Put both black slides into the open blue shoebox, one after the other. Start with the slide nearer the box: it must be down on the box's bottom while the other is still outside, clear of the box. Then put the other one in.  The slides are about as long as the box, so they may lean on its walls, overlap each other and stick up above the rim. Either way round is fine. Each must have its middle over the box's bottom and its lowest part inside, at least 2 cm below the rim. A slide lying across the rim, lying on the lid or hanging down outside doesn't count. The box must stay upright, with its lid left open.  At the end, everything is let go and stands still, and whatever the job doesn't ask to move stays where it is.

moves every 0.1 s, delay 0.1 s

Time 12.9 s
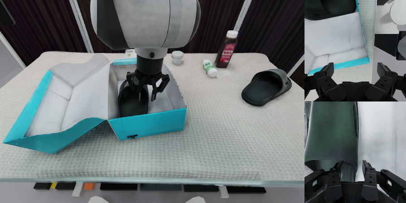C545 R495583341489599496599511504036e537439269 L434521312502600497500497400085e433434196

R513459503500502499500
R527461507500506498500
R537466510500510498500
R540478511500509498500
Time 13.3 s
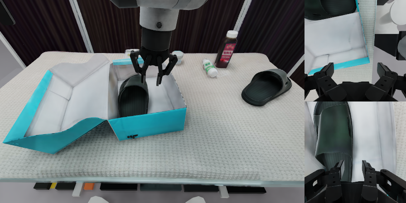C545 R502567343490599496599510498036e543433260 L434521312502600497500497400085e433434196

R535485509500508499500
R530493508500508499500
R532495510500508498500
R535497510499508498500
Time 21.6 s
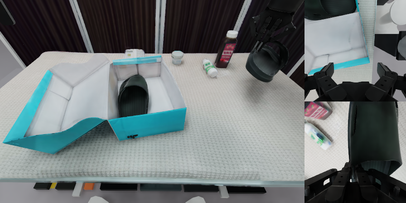C545 R591553370490599499576507435004e563436270 L434521312502600497500497400085e433434196

R469485491499490504496
R470488490500491504496
R470490489500491504496
R469492489500492504496
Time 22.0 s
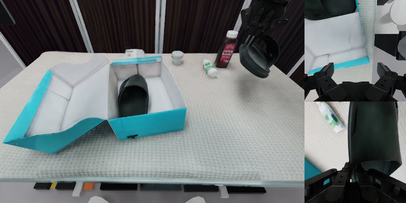C545 R578547366485599496584511447004e561433264 L434521312502600497500497400085e433434196

R468493489500492504496
R467495490500492503496
R468497489499492503496
R467498490499492503496
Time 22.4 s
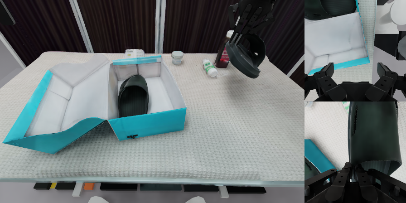C545 R564545362480598494589516458004e560431259 L434521312502600497500497400085e433434196

R468498490500493504496
R468498490500493503496
R468498489500493503496
R468498490500493503496
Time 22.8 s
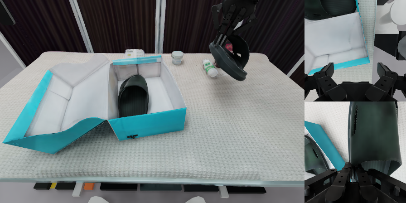C545 R550544358476597491593520469004e558430257 L434521312502600497500497400085e433434196

R468498489500492504496
R469498489499492503496
R467498490499493503496
R467498490500493503496
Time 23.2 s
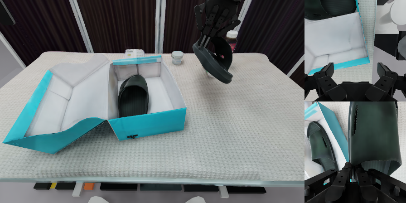C545 R537544354473596488595524480004e556430255 L434521312502600497500497400085e433434196

R468498490500492504496
R469498489500492504496
R468498490500493503496
R467498490500493503496
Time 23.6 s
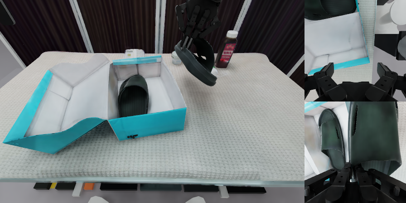C545 R523543350470594485595529491004e554429254 L434521312502600497500497400085e433434196

R467498490500492503496
R468498490499492503496
R469498491499493503496
R480499496499496502496
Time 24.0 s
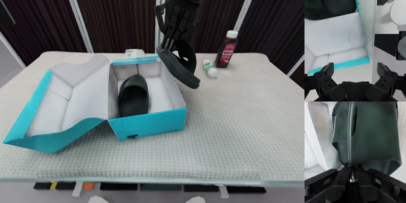C545 R509542346468593481594533502004e552429254 L434521312502600497500497400085e433434196

R484499497500497502496
R485499496500496502496
R479498494500495502496
R486499496499497501496
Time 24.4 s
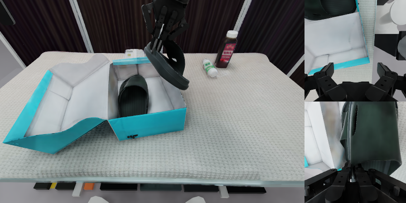C545 R501542344466592479593536508004e551430254 L434521312502600497500497400085e433434196

R491500499499498501496
R493500499
R490499498500498501496
R491499497
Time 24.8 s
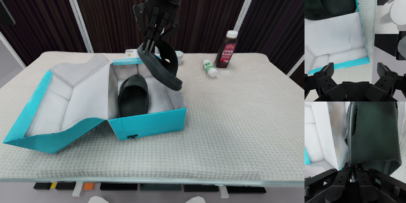C545 R497542343466591478592537511004e550430255 L434521312502600497500497400085e433434196

R493499499500499501496
R493499499500498501496
R492499499
R493500499
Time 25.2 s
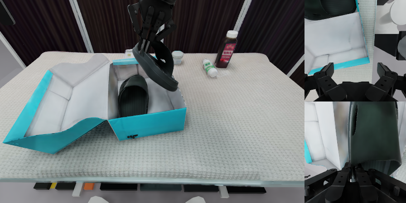C545 R494542342465591477591538514004e549430255 L434521312502600497500497400085e433434196

R497500500
hold
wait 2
R501508501
R501516502
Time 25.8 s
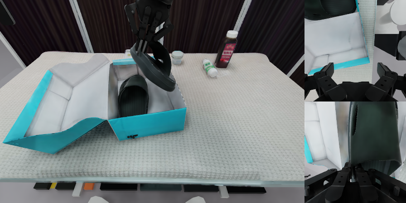C545 R493542342465591477591538514004e549430256 L434521312502600497500497400085e433434196

R502525503
R502528503500500499496
R502529503
R501528504501500499496
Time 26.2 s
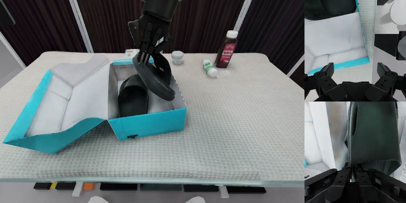C545 R494552343466591476592538513004e547432261 L434521312502600497500497400085e433434196

R500517502
R500514500501501500496
R500513500502501500496
R502518500
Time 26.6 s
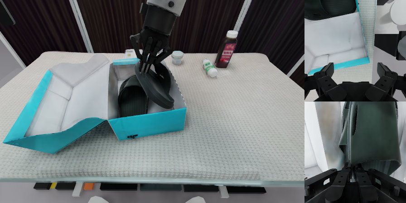C545 R494560344467592478592537513004e546434265 L434521312502600497500497400085e433434196

R500513500
R500508499502500501496
R500507498504501502496
R501509497504501502496
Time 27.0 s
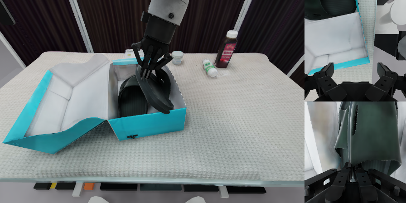C545 R495565344466592481592537513004e545435267 L434521312502600497500497400085e433434196

R501507497503500501496
R501505498503500501496
R501507498504501501496
R501507497503501501496
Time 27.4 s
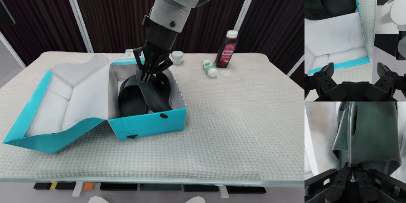C545 R495568344464592485592538514004e545435266 L434521312502600497500497400085e433434196

R500503498
R500501498
hold
hold
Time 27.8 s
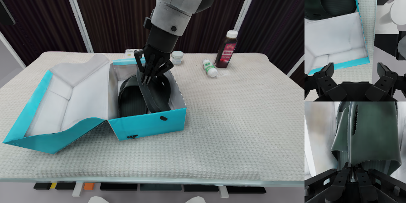C545 R495569344464592488591538514004e545435266 L434521312502600497500497400085e433434196

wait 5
R499500499500500500540
R500500500500500500540
R500499500500500500540
R500499501500500500540
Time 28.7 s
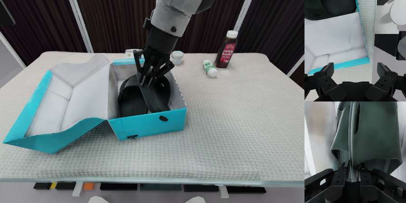C545 R495569343464592487591538515019e545435266 L434521312502600497500497400085e433434196

R503489502500500500540
R506479504500500500540
R512463506500500500540
R515456506500500499537
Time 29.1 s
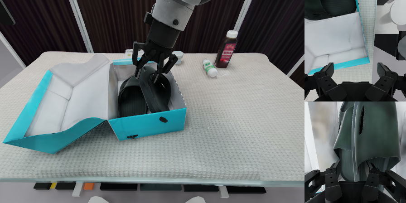C545 R496564344463592487591539515052e547433263 L434521312502600497500497400085e433434196

R519452507500500499529
R522450508500500499521
R521458508500500500513
R517465507500501500505
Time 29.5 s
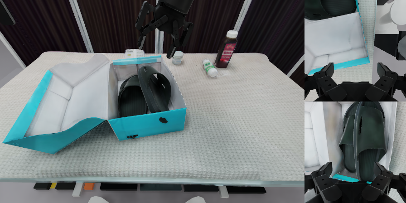C545 R504544346463592487591538515082e551429253 L434521312502600497500497400085e433434196

R508484503
R503496501
R501502501
R501501502
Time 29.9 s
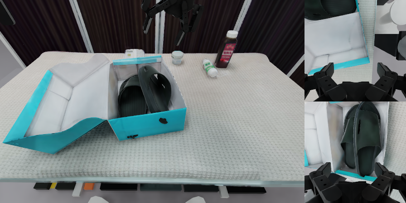C545 R507537347463592487591539514085e553428249 L434521312502600497500497400085e433434196

R501499503
R501500502
hold
hold
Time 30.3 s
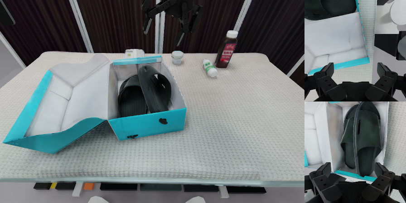C545 R507538347463592487591539514085e553428249 L434521312502600497500497400085e433434196

hold
hold
hold
hold
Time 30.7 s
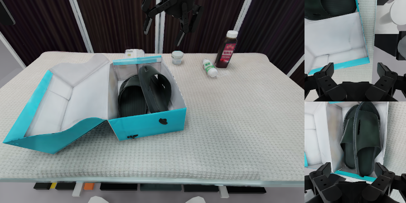C545 R507538347463592487591538514085e553428249 L434521312502600497500497400085e433434196

hold
hold
hold
hold
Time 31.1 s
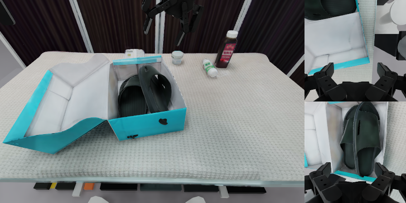C545 R507538347463592487591538514085e553428250 L434521312502600497500497400085e433434196

done
